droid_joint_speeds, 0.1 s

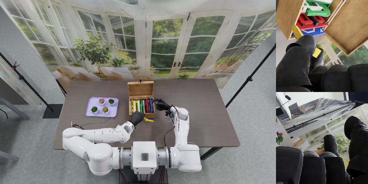R joints -79 -84 98 -75 17 20 63, 472 -92 265, 8 66 75, -57 -59 58, 25, tips 11 -123 195, 13 -162 191, -2 -123 118, 10 -123 107, 24 -120 99. L joints 39 -35 9 -129 80 38 -22, 381 26 215, 43 -23 -87, 77 -40 49, 6, tips -12 131 192, -15 148 189, -28 122 116, -12 121 111, 6 120 103. Camera -180 16 1365, 57 1 -82, -1 -100 -2

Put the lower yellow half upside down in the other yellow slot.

[-0.05, 0.00, 0.03, -0.01, -0.01, -0.06, 0.00, 0.70, 0.000, 0.000, 0.000, 0.000, 0.000, 0.000, 0.000, 0.000, 0.000, 0.000, 0.000, 0.000, 0.000, 0.000, 0.000, 0.14, -0.07, -0.46, 0.40, -0.75, 0.26, 0.85, 1.00, 0.000, 0.000, 0.000, 0.000, 0.000, 0.000, 0.000, 0.000, 0.000, 0.000, 0.000, 0.000, 0.000, 0.000, 0.000]
